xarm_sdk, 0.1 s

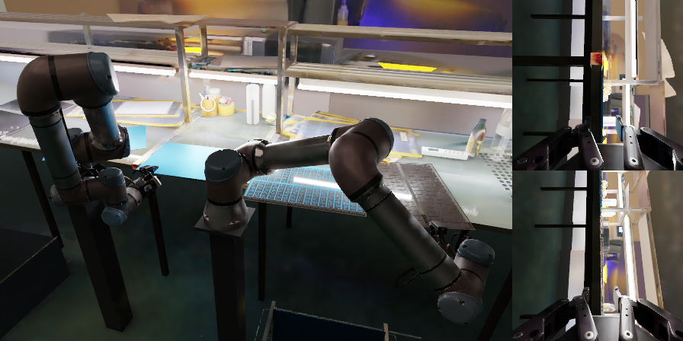R 152 -948 -1, 98 21 0, 0 -1 100, 45. L 187 84 3, 100 6 0, 0 0 100, 45. Camera -898 -696 743, 83 26 -50, 31 -95 0
right.set_servo_cartesian([151.7, -948.0, -1.5, 89.9, -0.5, 101.9])
right.set_gripper_position(434)
left.set_servo_cartesian([187.4, 83.6, 3.1, 90.0, 0.1, 93.3])
left.set_gripper_position(432)

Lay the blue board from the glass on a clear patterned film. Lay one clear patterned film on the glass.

right.set_servo_cartesian([160.1, -947.4, 0.4, 89.9, 0.0, 101.9])
right.set_gripper_position(50)
left.set_servo_cartesian([195.9, 84.3, 3.0, 90.0, 0.1, 93.3])
left.set_gripper_position(46)
